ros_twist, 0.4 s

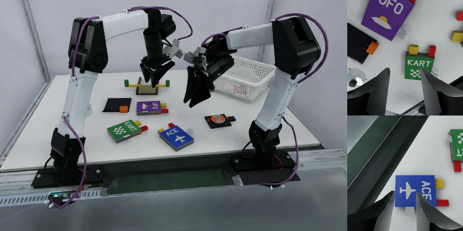R 147 -80 171, -41 81 -41, 90 45 0, 31. L 312 36 166, 20 -12 -97, -83 -55 -10, 45. Camera -575 52 607, 82 -9 -56, -11 -99 0

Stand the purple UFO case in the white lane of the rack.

right_twist: {linear: {x: 0.000, y: 0.000, z: 0.000}, angular: {x: 0.00, y: 0.00, z: 0.00}}
right_gripper: {position: 0.032}
left_twist: {linear: {x: 0.086, y: -0.052, z: -0.089}, angular: {x: -0.08, y: 0.00, z: -0.68}}
left_gripper: {position: 0.046}
